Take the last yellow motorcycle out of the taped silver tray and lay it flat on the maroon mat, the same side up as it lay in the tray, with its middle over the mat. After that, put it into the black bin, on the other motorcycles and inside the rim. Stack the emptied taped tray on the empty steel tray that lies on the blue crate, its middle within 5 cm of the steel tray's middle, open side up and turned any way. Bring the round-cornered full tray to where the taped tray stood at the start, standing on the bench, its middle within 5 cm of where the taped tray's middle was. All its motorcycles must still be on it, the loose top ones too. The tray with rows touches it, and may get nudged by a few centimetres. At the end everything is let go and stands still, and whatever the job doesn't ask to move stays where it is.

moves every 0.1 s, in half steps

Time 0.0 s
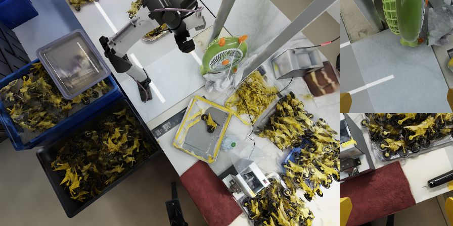C579 R580664152546588511525499403094 L522661368547587514527502404094

R499504511500496500500
R497508521500492500500
R494518546500482500495
R491524569502472496495
R490514557502478496500
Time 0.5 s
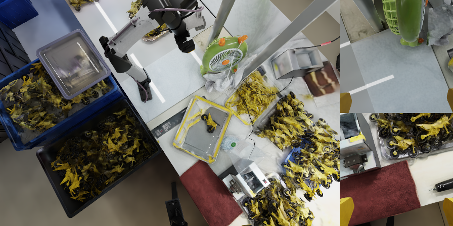C579 R580669159542589515534499406090 L522661368547587514527502404094

R486510557503476495500
R488510567503472493500
R483518576503468495500
R483520581503466495500
R482520583504466495500
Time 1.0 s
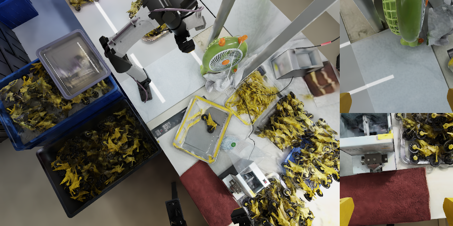C579 R579675173539589523552499414090 L522661368547587514527502404094

R482518580504466495500
R481522582504464497494
R483524585504464497494
R483528585503462499500
R483534585504462502500
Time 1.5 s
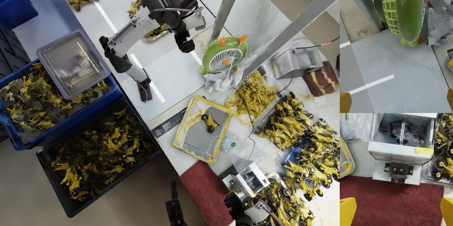C579 R576681190535588532569498428084 L522661368547587514527502404094

R483534587504462502500
R483532587504462502500
R481532586504462502495
R480532588504460502495
R479532585504460502500
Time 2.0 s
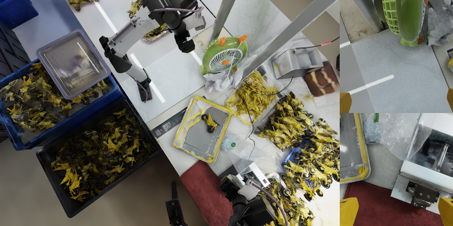C579 R574688206527588539584499445080 L522661368547587514527502404094

R480534588503460504500
R480532588504460502500
R481526591504460500500
R482516593507458499495
R484510597508458497495
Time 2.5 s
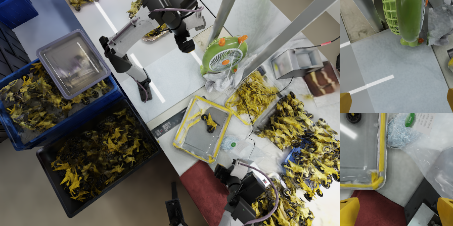C579 R571699221514590541594501466077 L522661368547587514527502404094

R490502599511458496500
R489502601513458495500
R489502601513458495500
R485504600512458497500
R485504601512458497500
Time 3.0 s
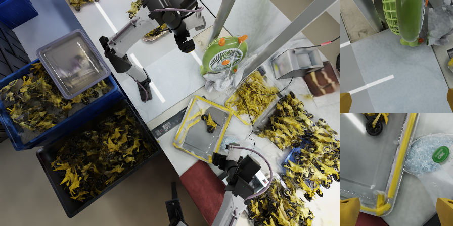C579 R569706236505590543599501486076 L522661368547587514527502404094

R485506604512458497500
R484504603512458497500
R483506600512458499494
R482508598512456499494
R482508593512458499500
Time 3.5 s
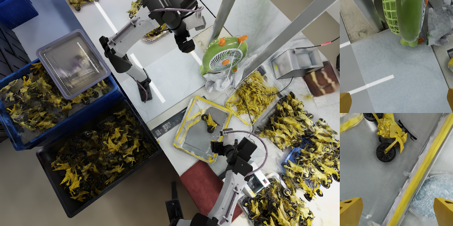C579 R568713254493590544599502512071 L522661368547587514527502404094

R483500572512468499500
R483496563511472501500
R486490557511474501500
R487492558512476499500
R484496552511478501500
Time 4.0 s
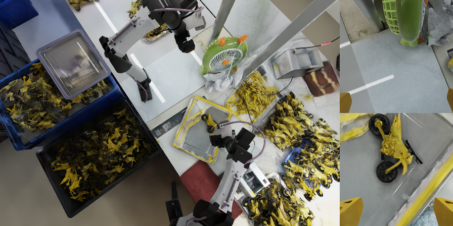C579 R567716263487589543597502525071 L522661368547587514527502404094

R483494545508480502500
R485490541508482502500
R485488540511484501500
R486490538511484501500
R484492537510486503500
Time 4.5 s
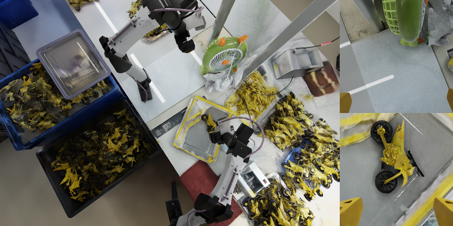C579 R566718267484589542595502531071 L522661368547587514527502404094

R484492537508486502500
R485490531508488502500
R485488526510490503500
R488484521510492503500
R488484521508492502500
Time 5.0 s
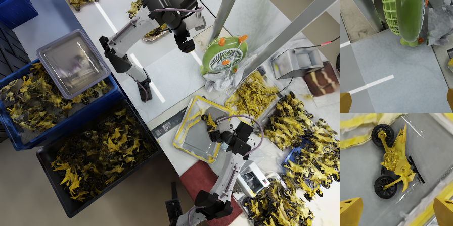C579 R566719269483589542594502534071 L522661368547587514527502404094

R489484519508492502500
R490486520508494502500
R490490515508494502500
R492494512504496502500
R497498507
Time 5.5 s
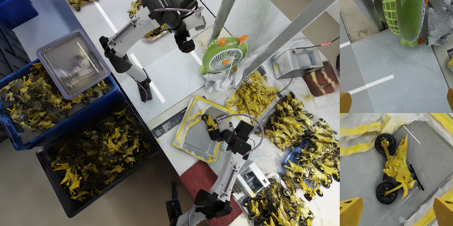C579 R564717271481587545593501537071 L522661368547587514527502404094

hold
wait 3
R495516506
R490530515
R483554530500498500500
R476574535
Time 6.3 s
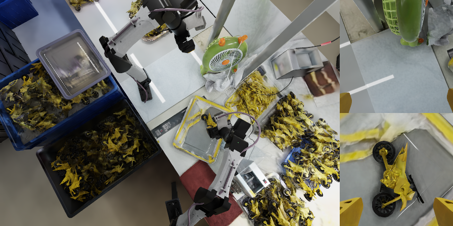C579 R563720276481586547592499539071 L522661368547587514527502404094

R479572525495500502500
R479574521494502504500
R483570525495502502500
R489560519495504502500
R492550516496504500500
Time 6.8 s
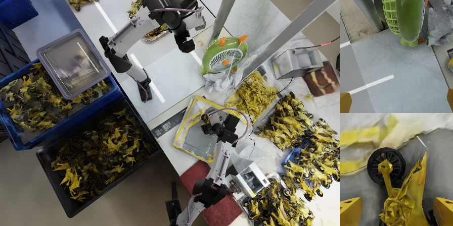C579 R558734281478587544591501542070 L522661368547587514527502404094

R501520512499506497500
R506510505498506499500
R506508501498506499500
R506508501496506498500
R505508498496506498493
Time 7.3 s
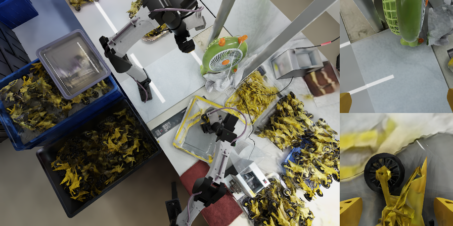C579 R558735283478587545591501542069 L522661368547587514527502404094

R505508498496506498493
R504508497496506498486
R504508497498504499486
R502508496497502501486
R500508496497500501486
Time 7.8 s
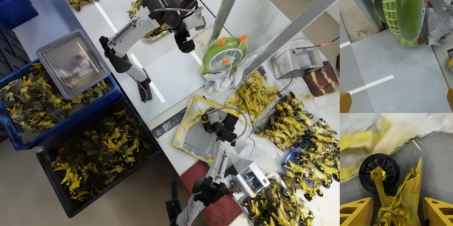C579 R558735283480587545592500540046 L522661368547587514527502404094

R500508496497500501486
R500508496497500501486
R500508496497500501486
R500508496497500501493
R500508496497500501493
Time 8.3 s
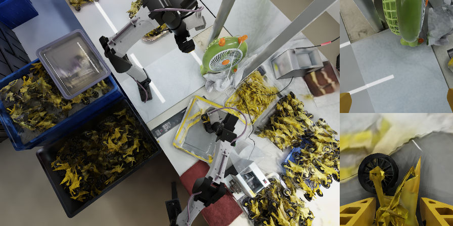C579 R559735283480587545592500540043 L522661368547587514527502404094

R500494496497500501493
R499480497
R502450501
R504424506
R506414514511500496490
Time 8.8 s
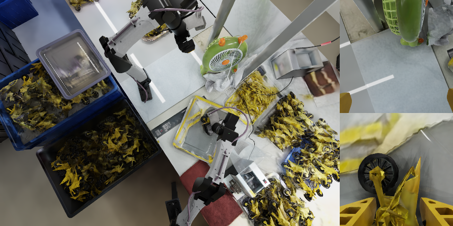C579 R557732280478589539592506539043 L522661368547587514527502404094

R509410522514500494490
R507430519513500495490
R507450519513500495490
R502466514511500496490
R503468512510500498490
R503468512510498498490
R501468512510498498490
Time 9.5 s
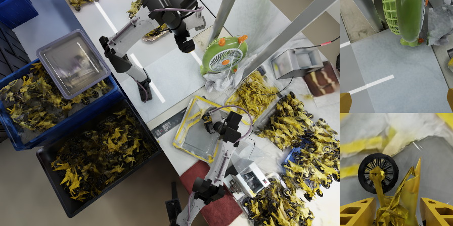C579 R558726281479589541592503539043 L522661368547587514527502404094

R501468512510498498490
R500474509507498499490
R500476509507498499490
R499478506507498499490
R497492501
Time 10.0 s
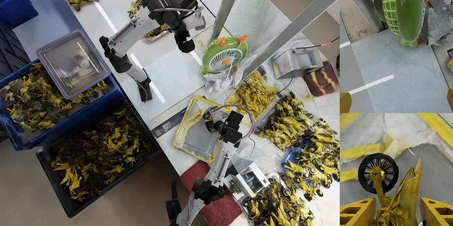C579 R559724283480588544592501539043 L522661368547587514527502404094

R496494498
R495494496
R496494494
R499492497
R500488500
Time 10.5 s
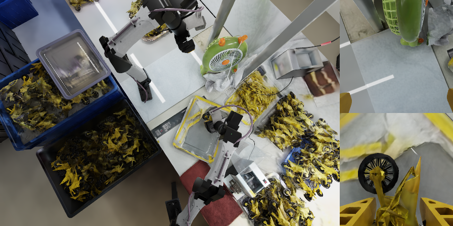C579 R558725282479588543592502540043 L522661368547587514527502404094

R502484501
R502486501
R500488500
R500496500
R500504500
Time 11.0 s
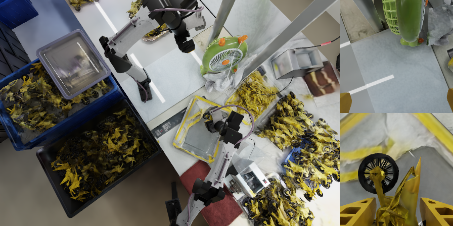C579 R558722283480587545592500540043 L522661368547587514527502404094

R500508500
R500508500
R497508483
R493508468
R487502438
R487488425
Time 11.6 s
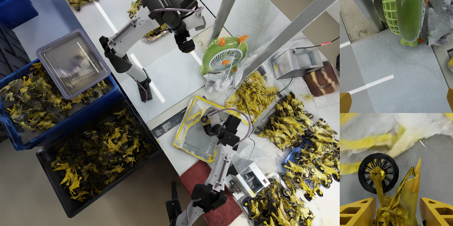C579 R555725277479588543591502541043 L522661368547587514527502404094

R485482420
R492484416
R493494412
R492502410
R495502436
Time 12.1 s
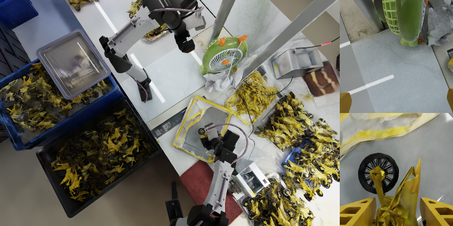C579 R551722259479587544591501541043 L522661368547587514527502404094

R495500436 L499504493498498499494
R494500430 L499508488496498500494
R491502413 L496512485496496500500
R496498438 L497508488
R495500437 L496514476493492497494
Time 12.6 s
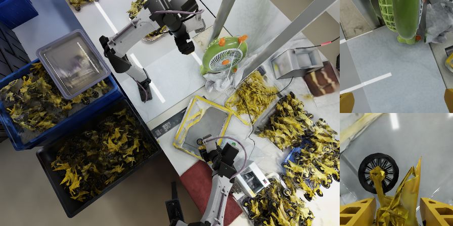C579 R548722245480587544591500541043 L521663365545588512527499404087

R491504431 L495520464489488495494
R488506414 L491528454487486496500
R495502437 L494520466488486497500
R494502439 L494524462487482496494
R491506431 L494534453484480497494
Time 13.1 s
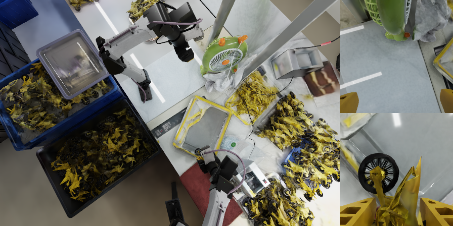C579 R545721231480587545591500541043 L521669356546588507532491406079

R487508416 L488542441479478497500
R493506437 L490530460484480497500
R488506437 L493530459484478497494
R485510426 L494536453481476498494
R483512412 L490544442479476499500
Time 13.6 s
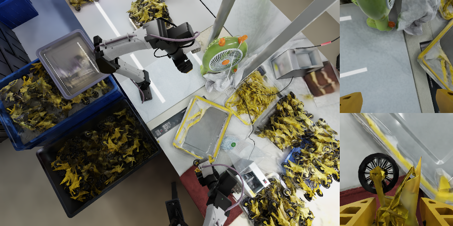C579 R543721218481587545592499540043 L520676345547588501538481409072

R488508437 L492532461483476498500
R488512441 L493534459483476498494
R485518435 L494540453481474498494
R481522424496500505490 L490548442479474499500
R485532444 L488548441476470499494
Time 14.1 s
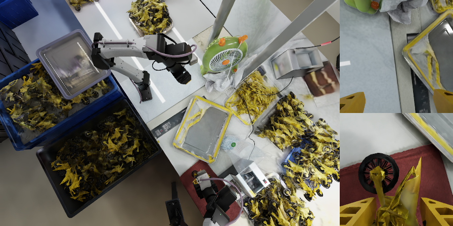C579 R540722203481587545592499540043 L518686331548588493546468417065

R491542464 L490548442476468499494
R492550474 L491548445476468499500
R495548482 L491550445476466499494
R495546487497500505490 L491550445476466499494
R495546491497500507490 L491550445476466499500
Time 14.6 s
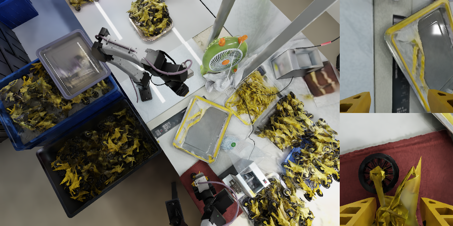C579 R539729200483587547591496541043 L516696316550585485555455429055

R492542489493502510490 L493550446478466500494
R492534489493502510490 L493552446478466500494
R494528490494502508490 L494552448478466500500
R495524491494502508490 L493556450479466503494
R494522490494502508490 L496558449479466503494
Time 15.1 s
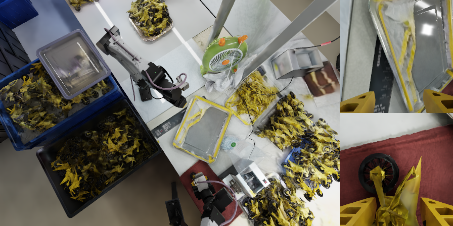C579 R539731200482587546591497541043 L515706301553582477562444445045

R494520490494502508490 L496556449479468501500
R494518490494502508490 L495556451479468501500
R494518490494502508490 L495556451479468501500
R495516491495502506490 L497544470486472502500
R498510495498502504528 L498534486490476502500
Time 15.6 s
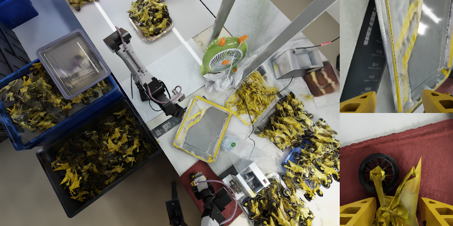C579 R538734199480587545591500541048 L513716288555579473569438462044

R499504497499502502528 L503524490492480498500
R500500500500500500516 L503516495496486498500
L500514504500490500500
R501490498495500497500 L503508508503492499500
R502480496487500496500 L503508508503494499500
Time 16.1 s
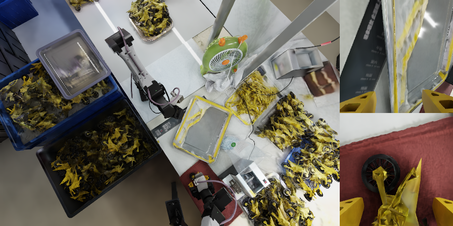C579 R537734197478588543591503540069 L513718286557578473571437469044

R510460494477500489500 L504508506
R523442502475500477500 L502506505
R533446509484502474500 L502506505
R534450508484504474500 L500504504
R528456502482506478500
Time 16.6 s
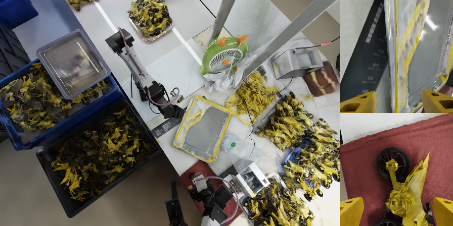C579 R537728195481594528591506542069 L513719287558578475571437469044

R527454504484504477500
R528456507488504479500
R526460506492504480500
R525460508493504481500
R522462506491502482500
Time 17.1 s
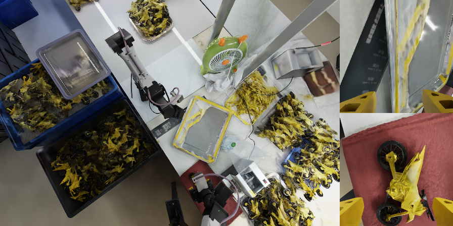C579 R538724194485597518591506541069 L513719287558578475571437469044

R522460509492502480500
R522464510495502482500
R520472510498504486500
R518476509500504487500
R515476510501502489500
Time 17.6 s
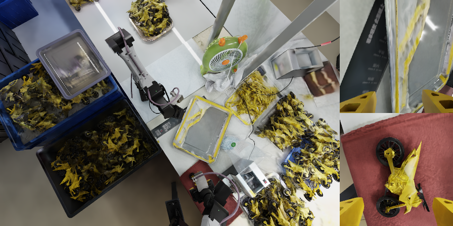C579 R539722194489598515591505540069 L513719287558578475571437469044

R515476510501502489500
R514476511501500489500
R514482509503500490500
R507490503501502494500
R504494502
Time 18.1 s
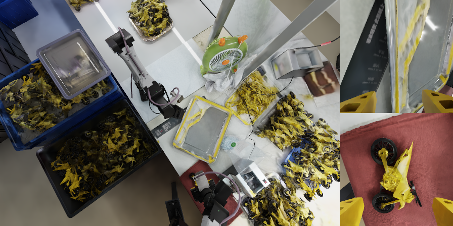C579 R540720195493599515592501540069 L513719287558578475571437469044

R501494503
R502496501
hold
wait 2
R497514501
R495526502502504501500
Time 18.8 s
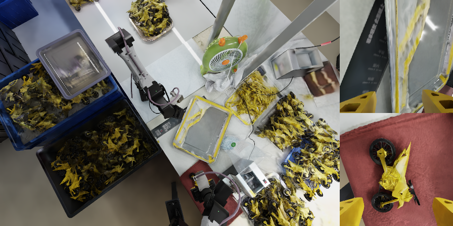C579 R541719196494599516592499539069 L513719287558578475571437469044

R487552498499508502500
R476578491496512505500
R470586483492510507500
R473582483489508508500
R477570482489506510500
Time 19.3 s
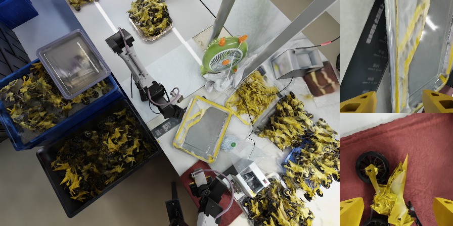C579 R540729198497598520593495535069 L513719287558578475571437469044

R478560481487504509500
R481544480489502508500
R484536479490502506500
R484532479490502506500
R485530480490500506500
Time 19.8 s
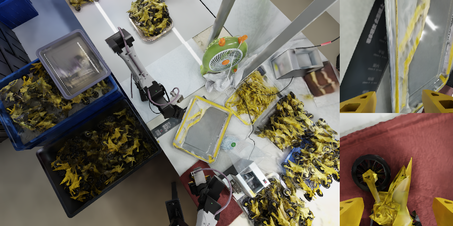C579 R540732199497598519594496534069 L513719287558578475571437469044

R485530480490500506493
R485530480490500506493
R486522482493500505486
R494512490496500503486
R497506496499500502486
